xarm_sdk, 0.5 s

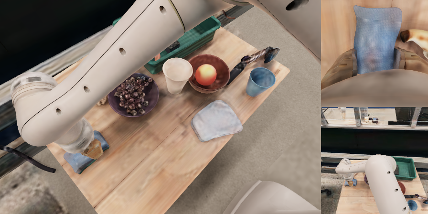R 599 195 19, 0 0 -100, 100 -3 0, 58. Camera 336 192 616, 30 -35 -89, -76 -65 0
arm.set_servo_cartesian([599.5, 194.8, 18.9, 179.8, 0.0, 88.2])
arm.set_gripper_position(342)

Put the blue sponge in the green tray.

arm.set_servo_cartesian([596.8, 194.0, 47.9, 179.7, 0.0, 88.1])
arm.set_gripper_position(102)
